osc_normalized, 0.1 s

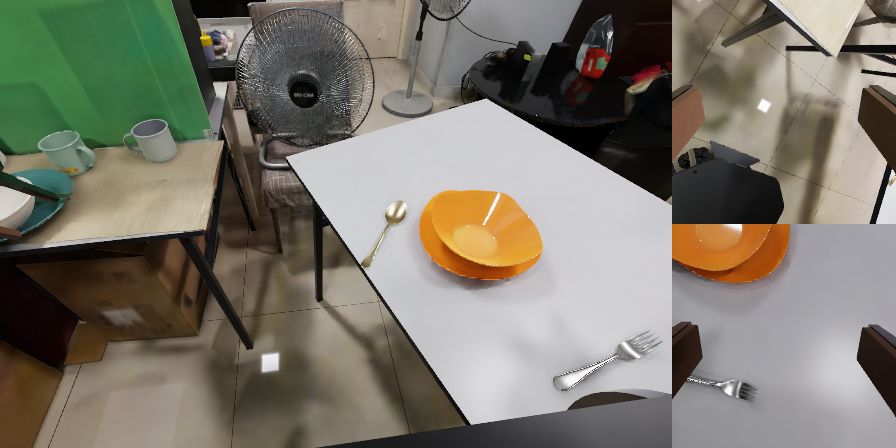R 356 -536 295, 43 18 -88, 44 -90 4, 65. L 493 378 202, 39 -30 -87, 49 -73 48, 65. Base. Head -7 48. Camera 134 -8 522, 67 -9 -74, -12 -99 0

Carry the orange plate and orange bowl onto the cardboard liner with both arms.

[0.045, 0.007, -0.066, 0.094, 0.057, -0.029, -0.53, 0.069, -0.164, -0.053, -0.119, -0.043, -0.046, -0.56, 0.000, 0.000, 0.000, 0.000, 0.000]
